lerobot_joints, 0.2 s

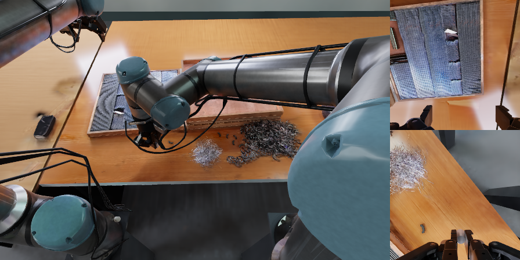R joints 135 -79 109 -120 -90 -8, 277 149 118, 0 -1 -100, -79 61 0, 14. L joints 83 -91 99 -118 -88 -7, 580 383 321, 34 -1 -94, 0 100 -1, 87. Camera -119 1 728, 60 2 -80, 1 -100 -1
{"right_j1.pos": 134.6, "right_j2.pos": -78.7, "right_j3.pos": 109.4, "right_j4.pos": -120.4, "right_j5.pos": -90.1, "right_j6.pos": -7.9, "right_grip.pos": 16, "left_j1.pos": 82.9, "left_j2.pos": -91.0, "left_j3.pos": 98.8, "left_j4.pos": -117.9, "left_j5.pos": -87.8, "left_j6.pos": -6.8, "left_grip.pos": 99}

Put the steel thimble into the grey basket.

{"right_j1.pos": 122.3, "right_j2.pos": -88.1, "right_j3.pos": 119.8, "right_j4.pos": -121.8, "right_j5.pos": -90.4, "right_j6.pos": -15.3, "right_grip.pos": 0, "left_j1.pos": 82.9, "left_j2.pos": -91.0, "left_j3.pos": 98.8, "left_j4.pos": -117.9, "left_j5.pos": -87.8, "left_j6.pos": -6.8, "left_grip.pos": 100}
